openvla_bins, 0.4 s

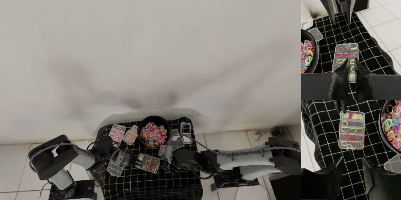R 71 303 882, -77 15 62, 26 -82 52, 39. L -51 307 897, 96 29 -1, -27 87 -41, 10. Camera 993, -2 -54 -84

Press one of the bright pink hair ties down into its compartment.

done
